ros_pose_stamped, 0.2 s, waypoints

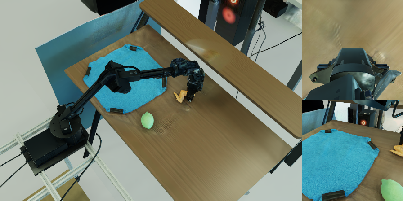R 431 -150 17, 2 0 -100, -73 -68 -1, 29. Camera -90 -608 980, 33 45 -83, 80 -60 0
pose: {position: {x: 0.4313, y: -0.1504, z: 0.0170}, orientation: {x: -0.918, y: 0.397, z: -0.007, w: 0.003}}
gripper: {position: 0.0285}

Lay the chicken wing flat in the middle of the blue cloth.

pose: {position: {x: 0.4297, y: -0.1492, z: 0.0361}, orientation: {x: -0.914, y: 0.406, z: -0.006, w: 0.004}}
gripper: {position: 0.0112}
